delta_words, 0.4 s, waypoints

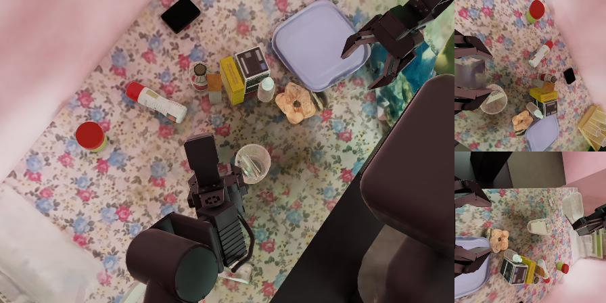R 249 1014 358, -54 72 -43, -62 0 78, 69. L -21 1007 155, -6 86 51, 97 -7 23, 50. Camera 1199, 0 98 20, 100 0 0

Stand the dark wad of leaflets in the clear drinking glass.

R open 1 L right 17 up 23 away 24 tipaway 17 cw 19 tipright 1 close 10
